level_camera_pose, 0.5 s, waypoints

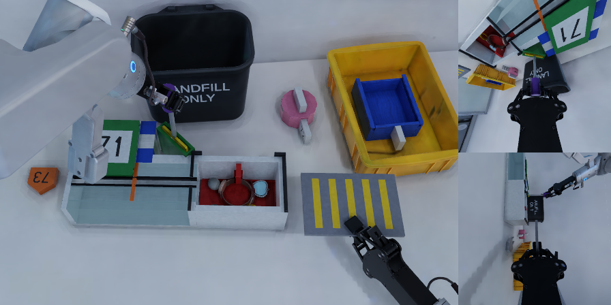R 171 639 259, -56 -1 83, 0 -100 -1, 6. L -88 564 424, 25 87 42, -86 0 52, 22. Camera 744, 0 86 51, 100 0 0
R543660315444499583500400499006 L478641356525587542414500552022

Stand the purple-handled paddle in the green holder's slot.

R543660315444499583500400499000 L478644356525588541415500552000
